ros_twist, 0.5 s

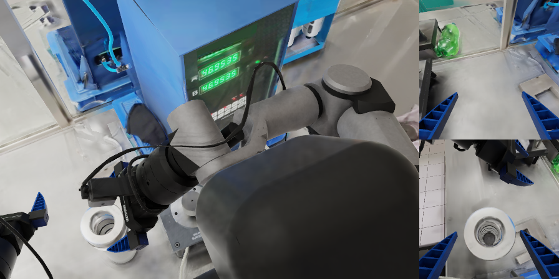R 304 151 211, 12 68 -72, 98 -18 0, 101. L 444 321 171, 80 -21 -57, -25 -97 0, 102. Camera 15 81 955, 43 -22 -88, -45 -89 0

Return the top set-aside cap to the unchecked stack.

right_twist: {linear: {x: -0.008, y: -0.038, z: 0.044}, angular: {x: 0.00, y: 0.00, z: 0.00}}
right_gripper: {position: 0.102}
left_twist: {linear: {x: 0.000, y: 0.000, z: 0.000}, angular: {x: 0.00, y: 0.00, z: 0.00}}
left_gripper: {position: 0.102}
